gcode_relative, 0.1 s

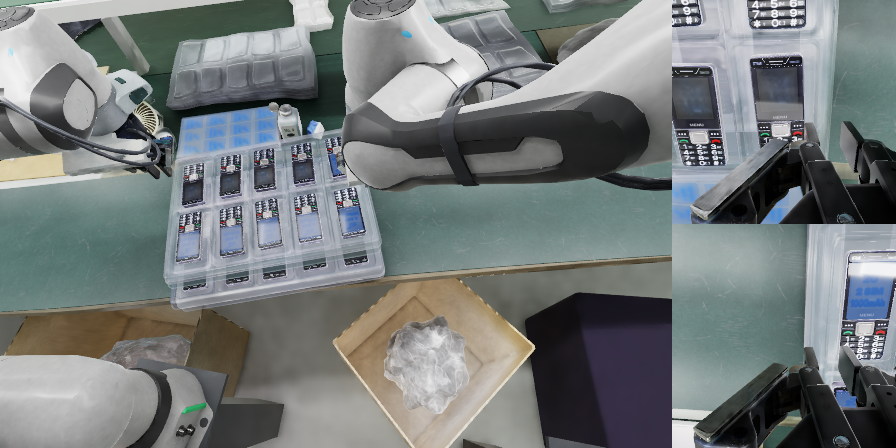R 455 54 168, 6 3 -100, -32 95 1, 24. L 433 507 157, 7 2 -100, -31 95 0, 24. Camera 74 13 705, 45 16 -88, 17 -98 -9

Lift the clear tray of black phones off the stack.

T1 G91 G1 X0.1 Y0.1 Z-2.9 A0.0 B0.0 C0.0 S23.8
T2 G91 G1 X0.0 Y0.1 Z-1.3 A0.0 B0.0 C0.0 S24.0
